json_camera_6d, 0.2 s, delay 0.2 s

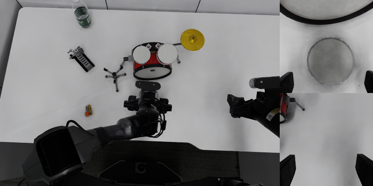R 291 13 609, -7 -33 94, 99 -9 5, 76. L 29 28 831, 3 -24 97, 100 8 -1, 88. Camera 864, 0 -27 -96
{"right": {"position": [0.291, 0.013, 0.609], "rotation": [-0.070, -0.939, -0.338, 0.995, -0.090, 0.046], "gripper": 0.076}, "left": {"position": [0.029, 0.028, 0.831], "rotation": [0.076, -0.968, -0.237, 0.997, 0.081, -0.014], "gripper": 0.088}}

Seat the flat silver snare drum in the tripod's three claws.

{"right": {"position": [0.291, 0.013, 0.609], "rotation": [-0.070, -0.938, -0.339, 0.995, -0.091, 0.045], "gripper": 0.075}, "left": {"position": [0.033, 0.017, 0.855], "rotation": [0.074, -0.965, -0.250, 0.997, 0.080, -0.014], "gripper": 0.089}}
